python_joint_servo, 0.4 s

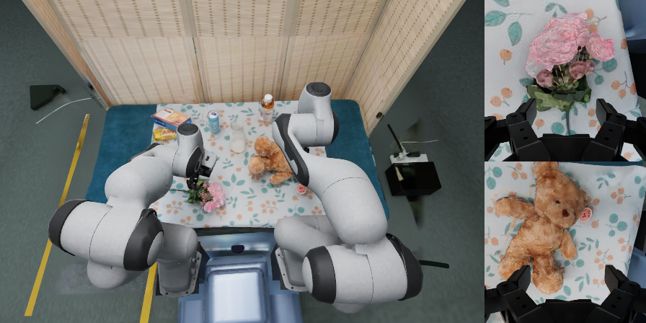R joints -1 -41 1 -154 1 113 44, 332 -247 307, 2 0 -100, -100 -2 -2, 85. L joints -10 -25 -8 -166 -4 134 50, 287 161 143, -12 5 -99, -94 32 13, 68. Camera -199 -22 1200, 48 -1 -88, -4 -100 -1
right.servo_j([-0.015, -0.724, 0.018, -2.682, 0.011, 1.976, 0.767])
right.gripper.move(0.085)
left.servo_j([-0.181, -0.435, -0.139, -2.903, -0.076, 2.342, 0.872])
left.gripper.move(0.068)

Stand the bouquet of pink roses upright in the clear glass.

left.servo_j([-0.170, -0.230, -0.151, -2.954, -0.063, 2.580, 0.858])
